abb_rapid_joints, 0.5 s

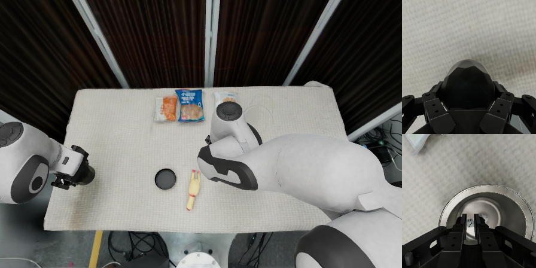R joints 10 26 14 -125 -12 150 16, 508 -22 37, -1 -1 -100, -47 -88 1, 11. L joints -55 -23 91 -150 41 143 56, 361 462 102, 0 -1 -100, -99 17 0, 68. Camera 205 28 878, 41 3 -91, 10 -99 1
T_ROB_R: MoveAbsJ [9.6,26.4,13.8,-124.8,-12.4,149.6,15.8], vmax, fine, tool0;
T_ROB_R: g_MoveTo 11.4;
T_ROB_L: MoveAbsJ [-54.6,-23.0,90.7,-150.3,40.6,143.3,56.3], vmax, fine, tool0;
T_ROB_L: g_MoveTo 68.1;

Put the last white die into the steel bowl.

T_ROB_R: MoveAbsJ [9.3,24.9,14.2,-125.2,-11.7,148.5,15.3], vmax, fine, tool0;
T_ROB_R: g_MoveTo 22.2;
T_ROB_L: MoveAbsJ [-55.2,-22.3,89.2,-150.8,39.9,142.8,54.6], vmax, fine, tool0;
T_ROB_L: g_MoveTo 28.1;
